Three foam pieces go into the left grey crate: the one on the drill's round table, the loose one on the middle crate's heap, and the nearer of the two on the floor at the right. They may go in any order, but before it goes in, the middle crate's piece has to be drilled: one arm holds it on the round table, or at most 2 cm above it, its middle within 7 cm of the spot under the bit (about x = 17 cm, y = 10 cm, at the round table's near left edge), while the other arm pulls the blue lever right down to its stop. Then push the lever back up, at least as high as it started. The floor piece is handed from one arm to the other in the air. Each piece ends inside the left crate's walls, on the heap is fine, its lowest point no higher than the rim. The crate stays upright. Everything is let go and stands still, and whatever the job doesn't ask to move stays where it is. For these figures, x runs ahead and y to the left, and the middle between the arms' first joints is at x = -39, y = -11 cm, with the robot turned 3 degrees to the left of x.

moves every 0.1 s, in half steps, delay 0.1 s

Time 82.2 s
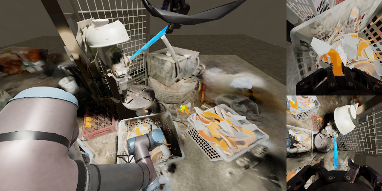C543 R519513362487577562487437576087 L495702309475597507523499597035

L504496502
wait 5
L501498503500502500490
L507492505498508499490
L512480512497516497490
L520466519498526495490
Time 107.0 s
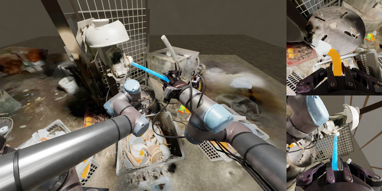C543 R524568361466511593526406521031 L483645359499597525600502497035

R504458495486500487500
R503454497484500487500
R503460497488500488500
R502458496485500489500
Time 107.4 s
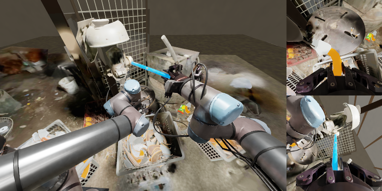C543 R524564361467519592521406527031 L483645359499597525600502497035

R501456498485500489500
R501452498483500488500
R501454498485500489500
R500454500484500487500
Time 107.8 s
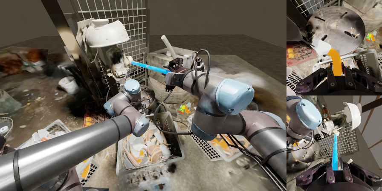C543 R524559361468526591517407533031 L483645359499597525600502497035

R500452500484500487500
R499450502482500486500
R499450502484500487500
R497450503482500486500
